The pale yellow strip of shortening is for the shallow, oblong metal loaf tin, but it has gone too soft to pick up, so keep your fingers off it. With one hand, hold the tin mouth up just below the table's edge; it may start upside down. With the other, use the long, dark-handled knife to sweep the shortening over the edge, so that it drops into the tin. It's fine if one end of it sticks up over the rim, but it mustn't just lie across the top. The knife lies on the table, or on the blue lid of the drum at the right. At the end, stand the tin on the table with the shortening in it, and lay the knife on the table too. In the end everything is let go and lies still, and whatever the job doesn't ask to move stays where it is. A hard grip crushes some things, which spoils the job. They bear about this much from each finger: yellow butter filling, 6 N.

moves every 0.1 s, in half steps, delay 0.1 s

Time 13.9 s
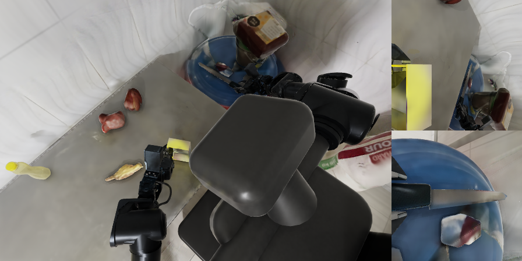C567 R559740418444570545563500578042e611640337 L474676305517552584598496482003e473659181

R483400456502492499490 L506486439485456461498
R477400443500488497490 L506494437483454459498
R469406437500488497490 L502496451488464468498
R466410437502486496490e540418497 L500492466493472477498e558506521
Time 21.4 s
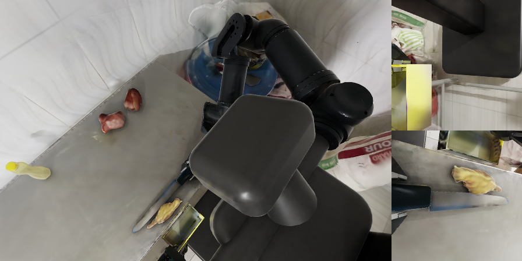C567 R490704284443572461426475562041e541605364 L487714222532587538424500565003e521625146

R556502455497494500490
R560502451499494498490
R556498452499494498490
R518478484
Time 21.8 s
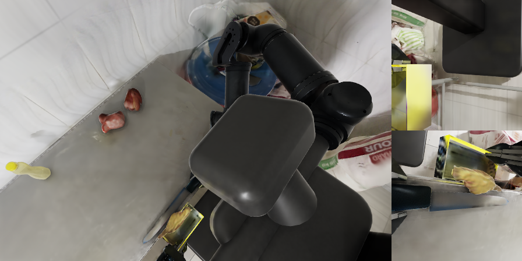C567 R500704276444572459424475560041e540608364 L487714222532587538424500565003e520626146

R480460517e519464516
R456460535e523458517
R459468532
R477482520
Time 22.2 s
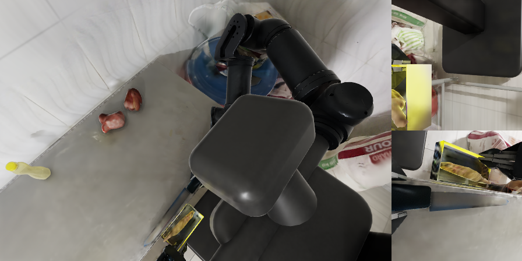C567 R498699278446572457422477558041e542604365 L487715222532587538424500565003e520626146

R487490509
R496498501
R496498501
R497498503
R497498503
R497498503
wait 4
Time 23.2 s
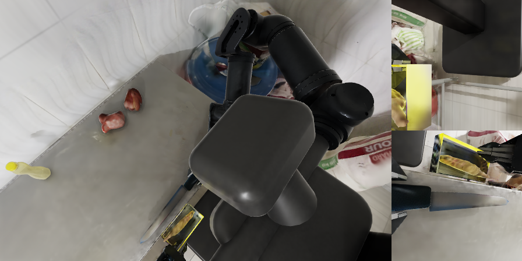C567 R496697279445572457423476559041e543602366 L487715222532587538424500565003e521626146

R487500516497502497490 L500484500
R478502532493502495490 L502470499
R458504562490506495490 L503448495
R450504577489510494490 L506432492
R441504591491512492490 L490430506
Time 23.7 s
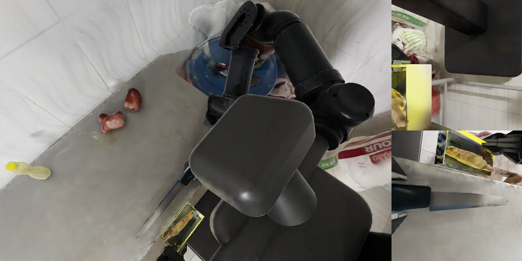C567 R491697286448571453423484561041e547600368 L487707222532587538424500565003e521623145

R441504591488510492490 L472436519
R443508584489510494490 L437464552e423552500
R450514577491510492490 L409490575e373586509
R465522554492506494490 L400502586
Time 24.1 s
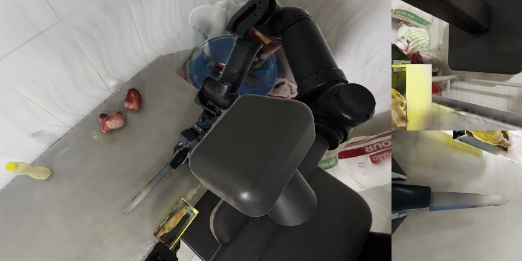C567 R481698301449570450426494567041e552598369 L480697228533587538423502564003e515626145

R476530539495504497490e503528497 L401506585
R492534518e500530497 L435518559e396542526
R497532505 L466528532e426508509
R502526499 L493528504
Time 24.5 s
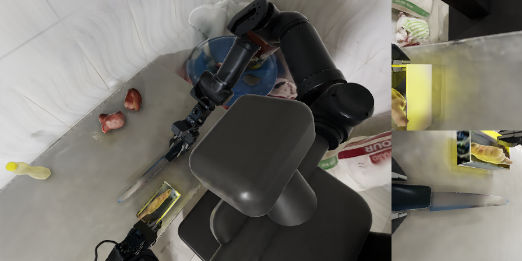C567 R476703308449569448427498569041e553601369 L464700241532586539423500564003e494639150

R503518497 L497520500
R502510499 L500510500e482494497
R502506499 Le483494496
hold
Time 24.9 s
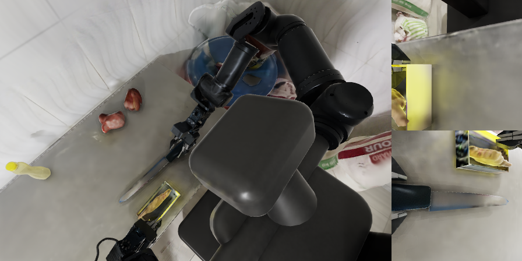C567 R477706308450569448427498569041e552603369 L464703242532587538424500565003e489638149

hold
hold
R500502500500500500522 L503500497499500498514
R500502500500500500522 L505500496499500498511
R507492505500500500520 L498490491499500498509
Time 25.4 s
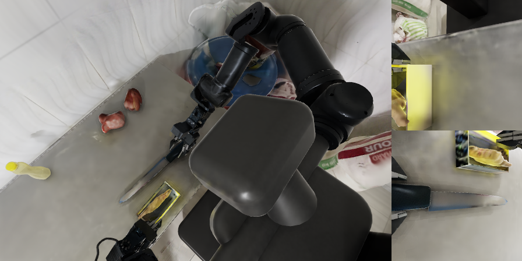C567 R477706308450569448427498569048e552603369 L464703242533587538424500565008e489637149

R513484512502500499506 L494478487e488478486
R524464524 L483458480e490470479
R529450533 L478444471
R530430538500502500507 L474426473500500503520
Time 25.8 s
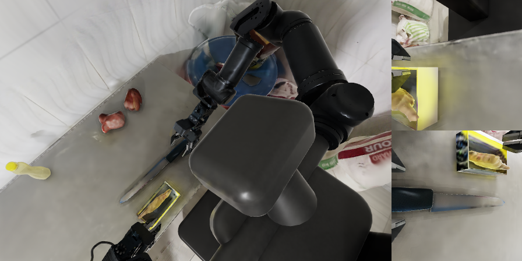C567 R480702311450570448427499568061e557600370 L463697239534586538424501565013e488634147

R527416537500502500507 L472414474500500503520
R516428528500502503507 L477430483500498503522
R508448522 L481452487500498503511
R506476510 L492478494500498500506e493486492
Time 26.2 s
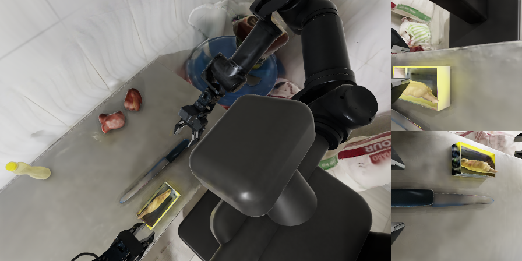C567 R485688316450569448427499569068e568591372 L459682235533587537424501565037e489630144

R501490504 L495494497e492488494
L499500496
hold
hold
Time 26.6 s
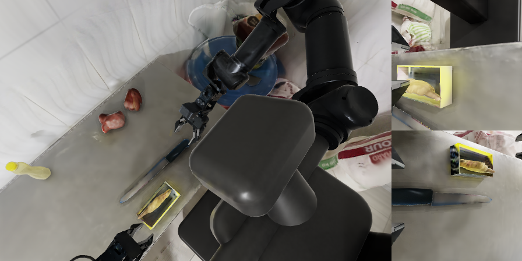C567 R485686317449569448427498569069e570589372 L458681235533587538424500565040e489629143

hold
hold
hold
hold
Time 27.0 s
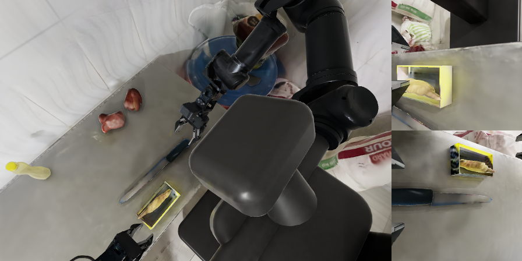C567 R485686317449569448428498569069e570589372 L458680234533587538424501565040e489629143

hold
hold
hold
hold
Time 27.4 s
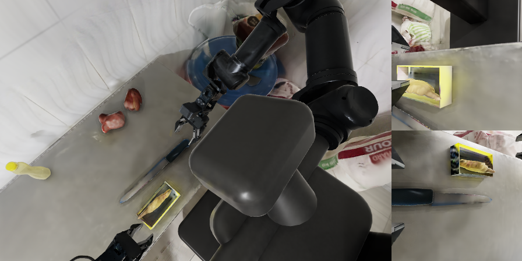C567 R485686317450569448428499569069e570589372 L458680234533587538424501565040e489629143

hold
hold
hold
hold
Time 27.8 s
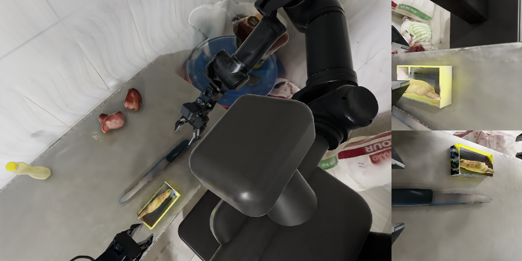C567 R485686317450569448428499569069e570589372 L458680234533587538424501565040e489629143

done
